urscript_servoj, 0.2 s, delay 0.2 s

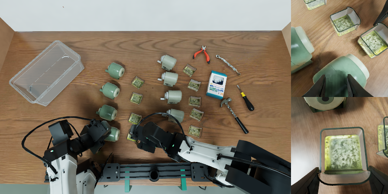R joints 62 92 30 11 -9 -8, 146 69 39, 18 63 -76, 96 -29 -2, 54. L joints 26 46 20 -52 42 71, 162 206 91, 45 -52 -72, -75 -66 0, 25. Camera 57 31 795, 35 1 -94, 0 -100 -1
servoj([1.0796, 1.6010, 0.5188, 0.1972, -0.1512, -0.1389]) # right
rq_move(106) # right
servoj([0.4500, 0.8079, 0.3462, -0.9018, 0.7360, 1.2434]) # left
rq_move(186) # left

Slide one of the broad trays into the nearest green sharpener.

servoj([1.1720, 1.6666, 0.5570, 0.2343, -0.0582, -0.0278]) # right
rq_move(137) # right
servoj([0.4477, 0.8151, 0.3143, -0.9089, 0.6322, 1.2445]) # left
rq_move(185) # left
